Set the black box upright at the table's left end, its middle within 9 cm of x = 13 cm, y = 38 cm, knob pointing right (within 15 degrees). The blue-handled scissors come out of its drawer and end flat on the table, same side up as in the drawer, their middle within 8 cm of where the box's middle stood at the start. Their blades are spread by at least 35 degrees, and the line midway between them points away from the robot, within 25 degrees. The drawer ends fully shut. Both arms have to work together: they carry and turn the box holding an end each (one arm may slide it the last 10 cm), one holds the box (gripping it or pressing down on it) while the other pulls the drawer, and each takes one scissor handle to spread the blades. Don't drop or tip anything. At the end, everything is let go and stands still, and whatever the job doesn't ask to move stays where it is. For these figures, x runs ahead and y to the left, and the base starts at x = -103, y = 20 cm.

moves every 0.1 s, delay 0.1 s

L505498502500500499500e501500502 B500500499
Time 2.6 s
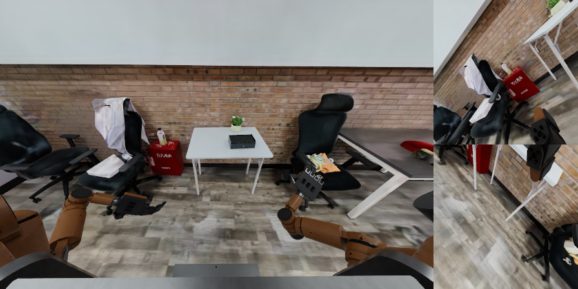C535 R633665393487570571401497485150e632636284 L376692369471537588596505529151e364640275 E500534

L520494508500500495500e503499506
L541489515499501490500e506498512
L559482519497502487500e509497519
L573475520496503484500e512496523
L584469517494504481500e514494526
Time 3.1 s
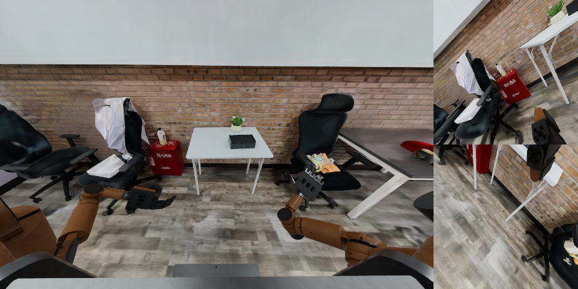C535 R633665393487570571401497485150e632636284 L401685377481546587595487528151e367639282 E500534

L591464512491505480500e514492528
L593459505488506480500e514489530
L591457496486508481500e515487531
L586457488484509484500e514485531
L578460481481509487500e512483530
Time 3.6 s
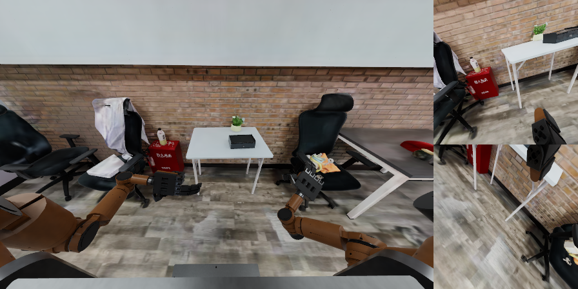C535 R633665393487570571401497485150e632636284 L450664377511569572588460525151e374633298 E500534

L568464475480510491500e511482529
L556468473480510494500e510481528
L545473473481508497500e507481524
L535479475482507499500e505482521
L525484479485506501500e505483519
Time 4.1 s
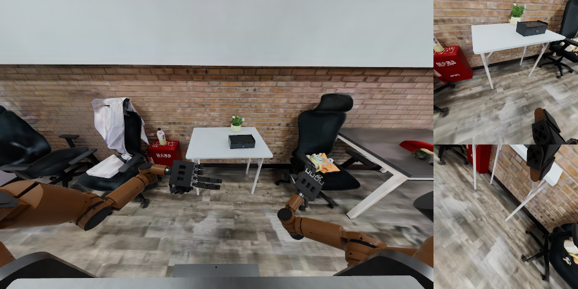C535 R633665393487570571401497485150e632636284 L478649363528588537588461527151e379624311 E500534

L517488484488505502500e504486515
L512491488491503501500e502489511
L506495494495501501500e501494506
L502499498e501497502
hold
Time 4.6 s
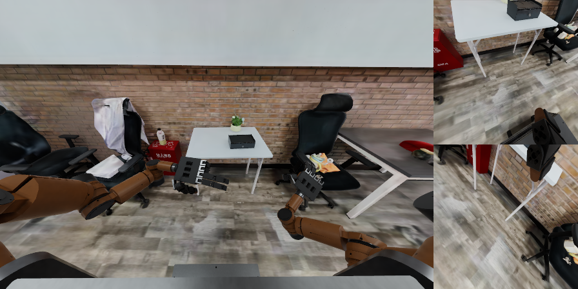C535 R633665393487570571401497485150e632636284 L484645358527593523590467528151e380619316 E500534

hold
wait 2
R494498501499500501500
R488496501497500501500
R486496501497500502500
R487496502498499502500
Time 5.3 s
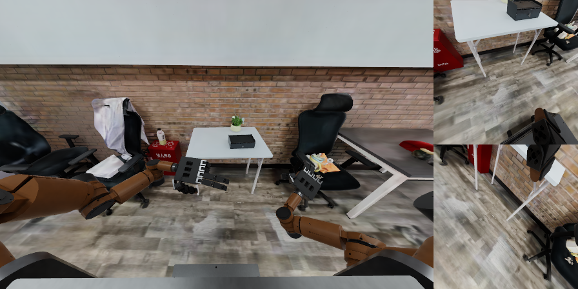C535 R629664393486572568401495485150e630636285 L484645358527593523590467528151e380619316 E500534

R487496502498499502500
R486496501497500502500
R486496501497500502500
R487495502498500502500
R487496501497499501500
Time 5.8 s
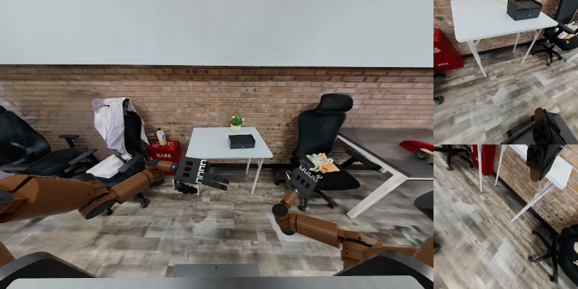C535 R622662394483575564402491485150e628636286 L484645358527593523590467528151e380619316 E500534

R486497500497499501500e499497507
R486497500497499502500e499497508
R485495501497499501500
R486496500497499501500
R486496500498499502500
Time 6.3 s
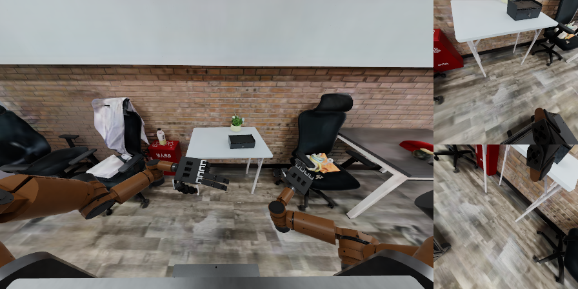C535 R615660393481578559402488484150e626635288 L484645358527593523590467528151e380619316 E500534

R486496500498499502500
R487497500497499501500
R487497500497499501500
R486497499497498501500e499497508
R486497498497498501500e500496508
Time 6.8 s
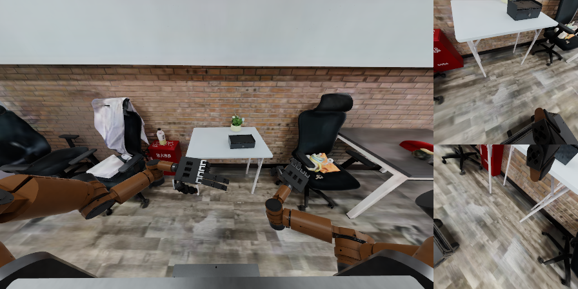C535 R607659393478581554403485483150e623634289 L484645358527593523590467528151e380619316 E500534

R486496499497498501500
R486497499497498501500
R486497498497498501500
R486497498497499501500
R486497499497499501500
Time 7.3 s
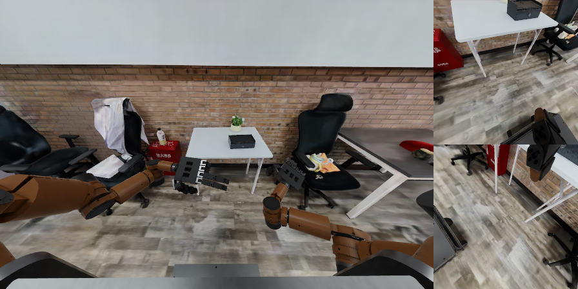C535 R600658392475584549403482481150e622633291 L484645358527593523590467528151e380619316 E500534

R487498498497498501500e500496508
R487498497497497501500e502496509
R486497497497497500500
R486497496496498500500
R486497496496498500500
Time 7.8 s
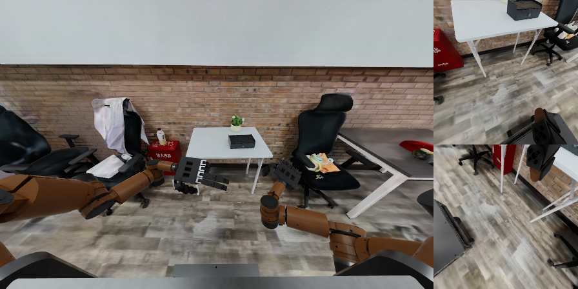C535 R593657390473587541404480478150e620632294 L484645358527593523590467528151e380619316 E500534

R486497497497497501500
R487498497497497501500e500496507
R488498497497498500500e500496509
R488497497498497500500
R487498495497497500500
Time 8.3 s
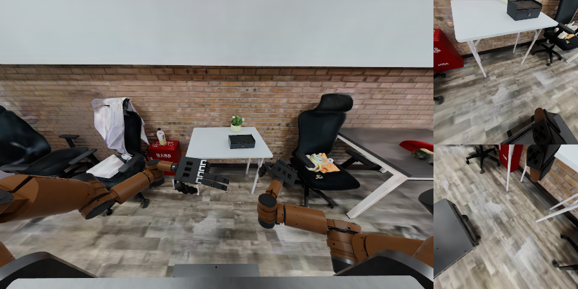C535 R586656388470589535406478474150e618631296 L484645358527593523590467528151e380619316 E500534

R487499494496497500500
R486499495497497500500
R487499495497497500500e499496507
R487499495497497500500e500495509
R487498496497496499500
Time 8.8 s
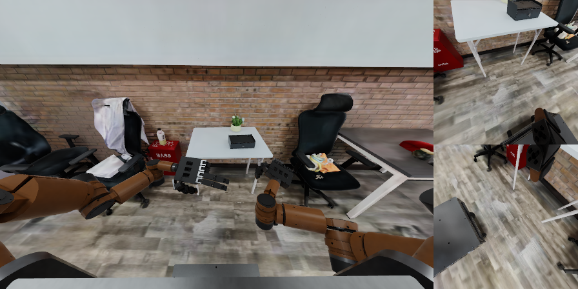C535 R580656385469591528407477471150e616630297 L484645358527593523590467528151e380619316 E500534

R489499496497497500500
R489499495498497500500
R488499494497497499500
R488500493497496499500
R487500493497496500500e499496506
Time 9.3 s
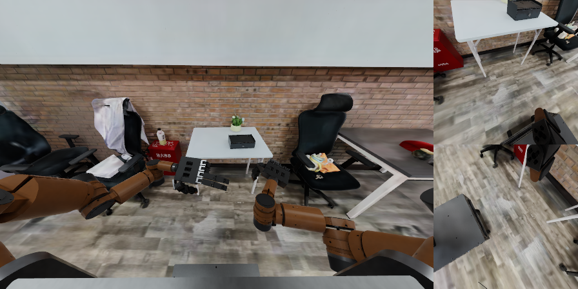C535 R573655382468593520409476466150e614629299 L484645358527593523590467528151e380619316 E500534

R488500493496497500500e498495508
R488498494497496499500
R488499494497496499500
R491500496498498499500
R491499495498497499500
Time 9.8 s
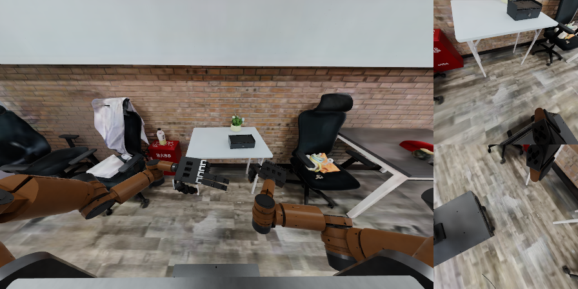C535 R567655379469594513411475462150e613628301 L484645358527593523590467528151e380619316 E500534

R490499492497496499500
R489499492497496499500e500496507
R489498492497496499500e499495508
R489497493498495499500
R488498492497495499500
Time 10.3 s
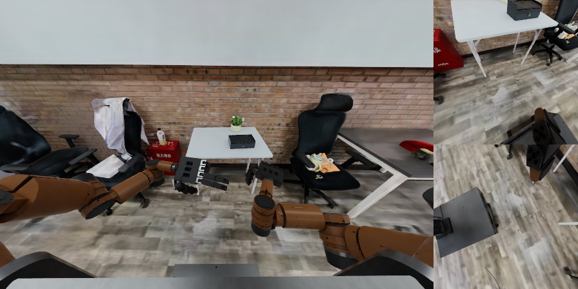C535 R562655374470595505414475456150e611627302 L484645358527593523590467528151e380619316 E500534

R490499492497496498500
R490498492498496499500
R490497491497496499500
R490497491497496498500e497495507
R489496491498495498500e497494508
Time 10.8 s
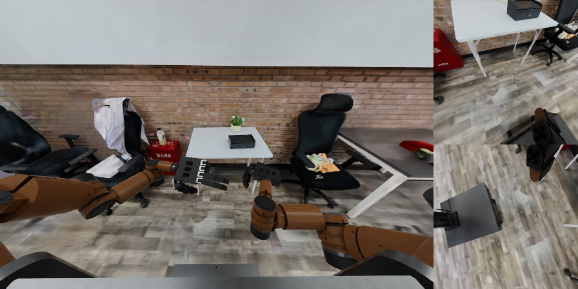C535 R556654369473596497416475451150e610626303 L484645358527593523590467528151e380619316 E500534

R490496492498495498500
R490497492497495498500
R493497494498497499500
R493497493498497499500
R492497490498495498500
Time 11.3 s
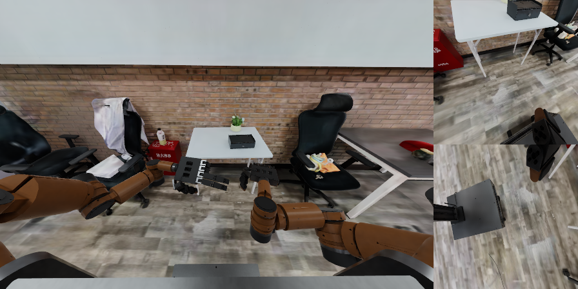C535 R552652365477597491419476446150e608624305 L484645358527593523590467528151e380619316 E500534

R491496490498494498500
R491496490497495497500e497494507
R491496490497495497500e495494508
R492496491498495498500
R492497490498495498500
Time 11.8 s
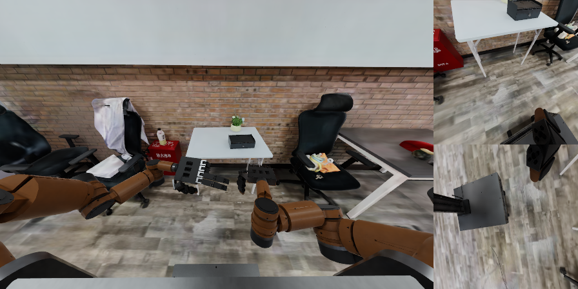C535 R547651360483597484424477439150e606622306 L484645358527593523590467528151e380619316 E500534

R492496489498494497500
R492496489498494497500
R492496489498494497500
R492496489498494497500
R495497493498496498500e497495506
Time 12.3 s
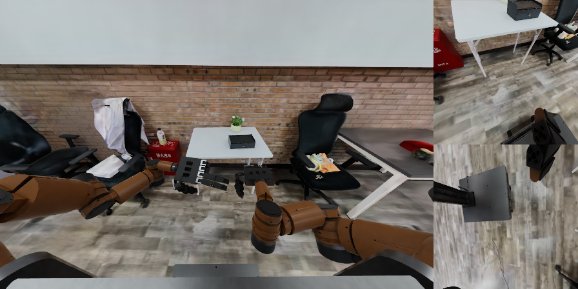C535 R543649354491597479430479432150e604621307 L484645358527593523590467528151e380619316 E500534

R496497493499496498500e498494507
R495496491499495497500
R495496490498495497500
R495497491498495498500
R495497492499496498500
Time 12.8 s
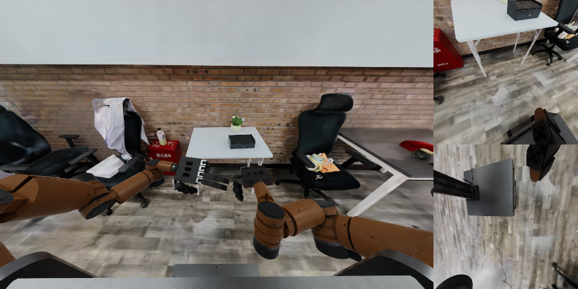C535 R541647349497597475435479427150e602620308 L484645358527593523590467528151e380619316 E500534

R496497493499496498500
R497498494499497498500
R498498495499497498500
R497498495499497498500e498495506
R497498495500497499500e498495506
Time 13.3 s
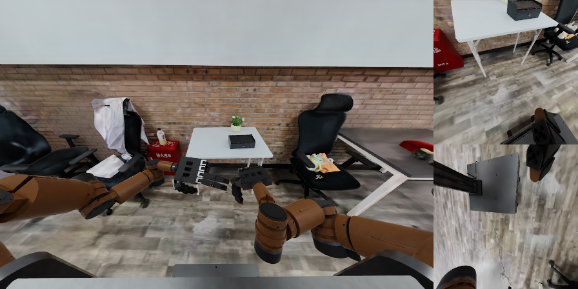C535 R539646346502596473439480423150e600619309 L484645358527593523590467528151e380619316 E500534

R498498496500497499500
R499499496499498498500
R499498497
R498498497500498499500
R498499497
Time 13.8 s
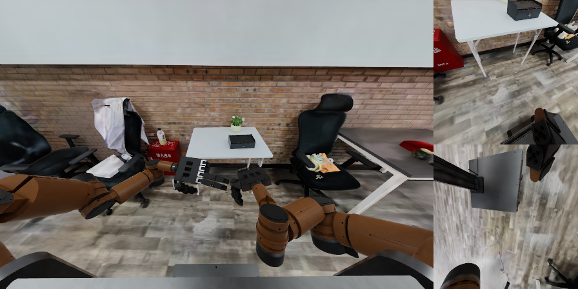C535 R539645344506596473442481421150e599617310 L484645358527593523590467528151e380619316 E500534

R499499497500498499500
R499499497
R499500498
R499500498499499499500e499495506
R499499498e499494506
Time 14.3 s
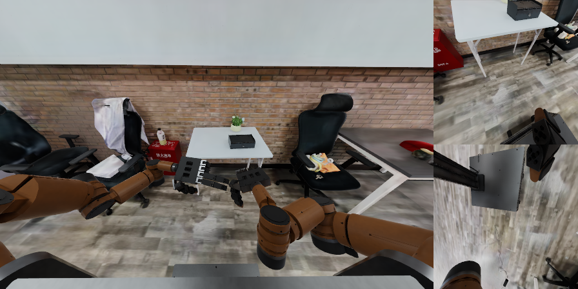C535 R538645342508596472443481420150e599617310 L484645358527593523590467528151e380619316 E500534

R499498499500499499500
R499499498
R499499498500498500500
R499499498
R500499498500499499500
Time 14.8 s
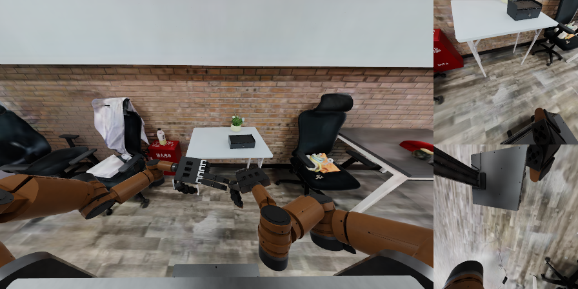C535 R537645341509596472445482419150e598616311 L484645358527593523590467528151e380619316 E500534

R499499498
R499500498499499499500
hold
hold
hold
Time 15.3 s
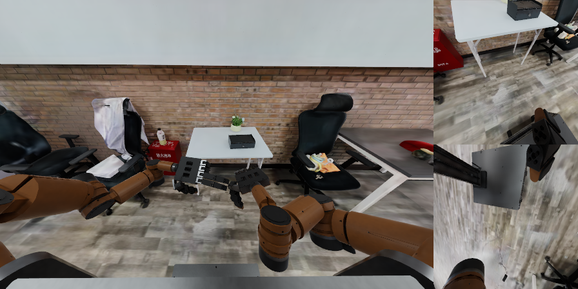C535 R537645341511595472445482418150e598615312 L484645358527593523590467528151e380619317 E500534

hold
B504497500
B509495501
B513492502
B517490502
B518489503
B519488503
B519488503
B519488503
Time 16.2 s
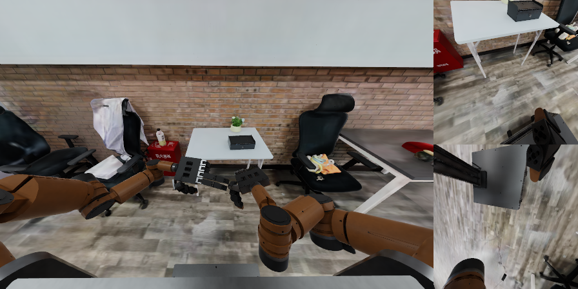C535 R536645343511595472446482418150e597616314 L482646360527593523590467528151e379619319 E500534

B519488503
B519488503
B519488503
B519488504
B519488504
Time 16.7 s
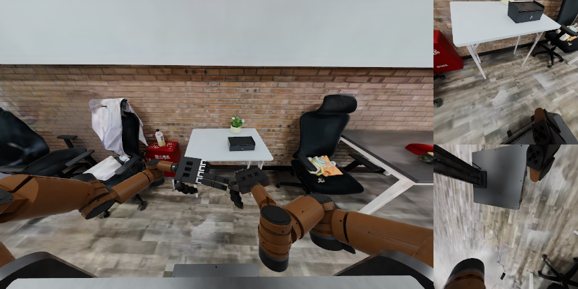C535 R536644342511595472445482418150e596615312 L482644359528593523590467527151e378618318 E500534

B519488504
B519488503
B519488503
B519488503
B519488503
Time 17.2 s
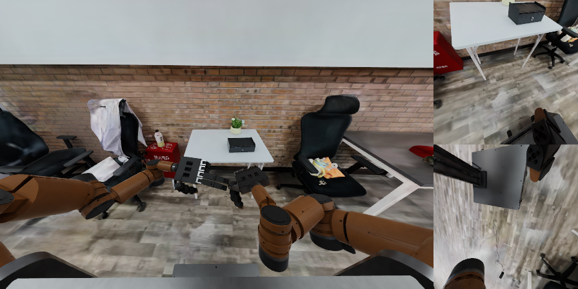C535 R537645343511595472446482418150e598616314 L484646360527593523590467528151e380619318 E500534

B519488504
B519489504
B519489504
B519489503
B519488503
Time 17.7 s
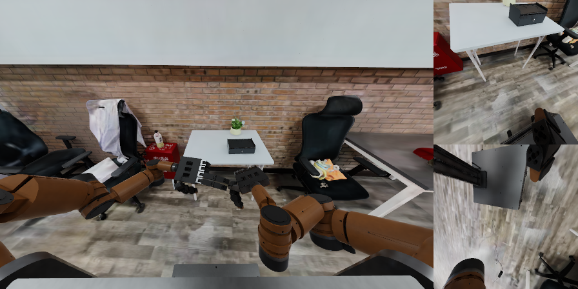C535 R536645342511595472445482418150e597616313 L483645360527593523590467528151e379619318 E500534

B519488503
B519488503
B519488504
B519488504
B519488504
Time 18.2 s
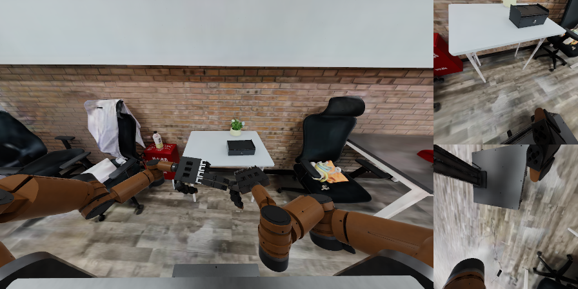C535 R537647340511595472446482418150e598617311 L483647357527593523590467529151e380621315 E500534

B519488504
B519488503
B519488503
B519488503
B519488503
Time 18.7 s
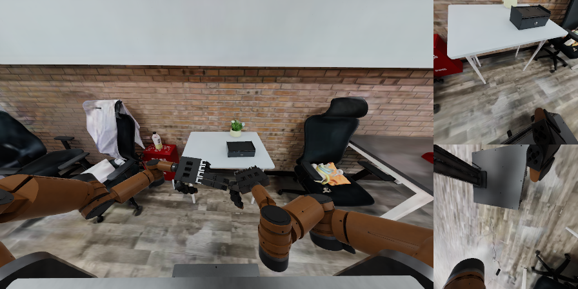C534 R531643342511595472445482418150e592614313 L478644359527593523590467528151e374617318 E500534

B519488504
B519488504
B519488503
B519488503
B519488503
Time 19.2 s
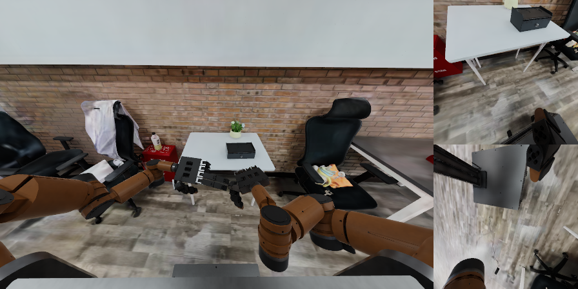C534 R537645341511595472445482418150e597616312 L483645359527593523590467528151e380619318 E500534

B519488503
B519488504
B519488504
B519488504
B519488504
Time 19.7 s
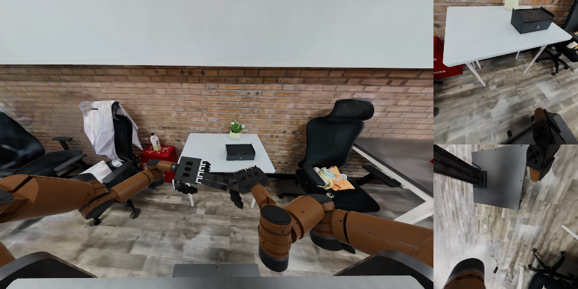C534 R537644344511595472445482418150e598615314 L483645361527593523590467528151e380618320 E500534

B519489503
B519489503
B519489503
B518488503
B518488503
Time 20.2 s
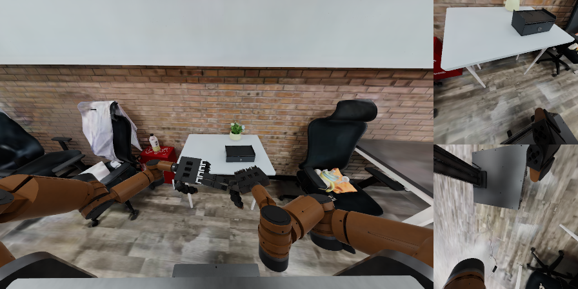C535 R539644343511595472445482418150e600615313 L485645360527593523590467528151e382619318 E500534

B519488504
B519488504
B519488503
B519488503
B519488503
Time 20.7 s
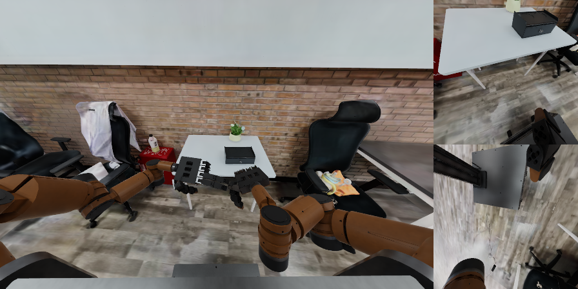C534 R543646343511595472447482417150e604617314 L489646359527593523590467529151e386620316 E500534

B519488503
B519488504
B519488504
B519488504
B519488504
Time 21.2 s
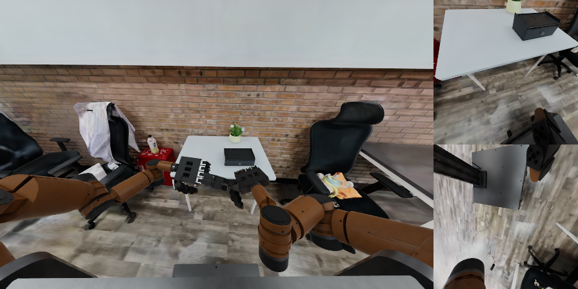C535 R537643342511595472446482418150e597614313 L483644359527593523590467528151e379618317 E500534

B519488503
B519488503
B519488503
B519488503
B519488503
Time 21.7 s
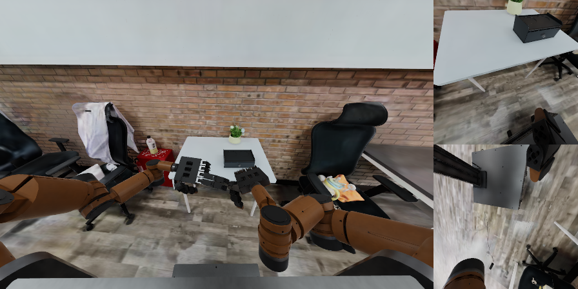C534 R538645345511595472445482418150e599616315 L484646362527593523590467527151e381619321 E500534

B519488503
B519488504
B519488504
B519488504
B519488503
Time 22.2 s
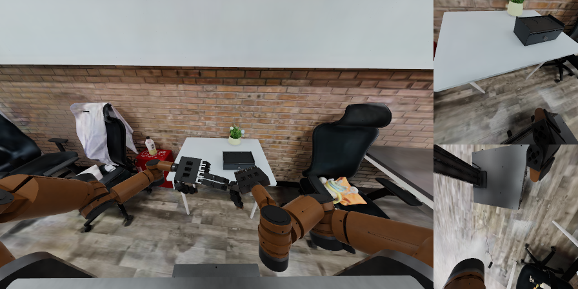C534 R538643347511595472445482418150e598614317 L484644364527593523590467528151e380617323 E500534

B519488503
B519488503
B519488503
B518488504
B518488504
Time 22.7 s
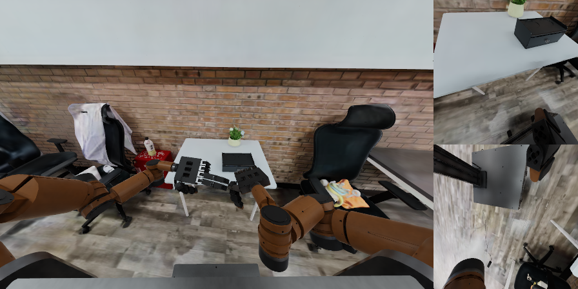C535 R536646340511595472445482419150e596617310 L482647358528593523590467527151e378621317 E500534

B518488504
B519488503
B519488503
B519488503
B519488503
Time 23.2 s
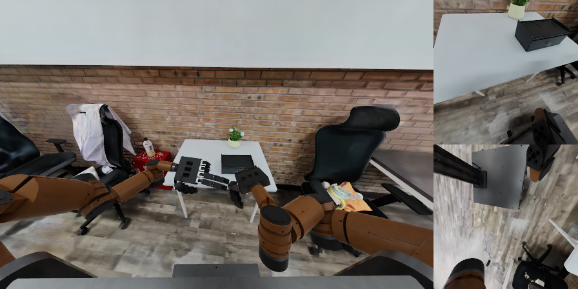C534 R536646346511595472446482418150e597617317 L482647362527593523590467529151e379620320 E500534

B519488503
B519488504
B519488504
B519488504
B519488504
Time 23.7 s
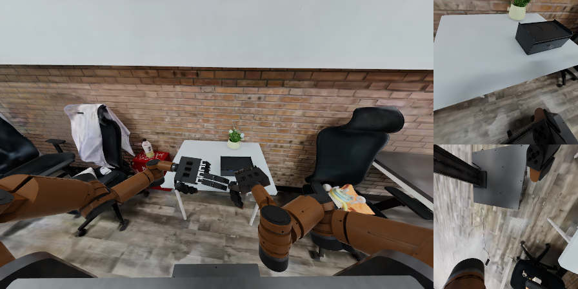C534 R533643343511595472445482418150e594614314 L479644360527593523590467528151e376617319 E500534

B519488503
B519488503
B519488503
B519488503
B519488504
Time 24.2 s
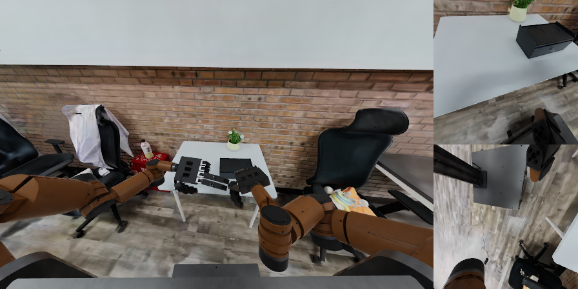C535 R535645342511595472445482418150e596616312 L481646360528593523590467527151e378619319 E500534

B519488504
B519488503
B518488503
B518488503
B518488503
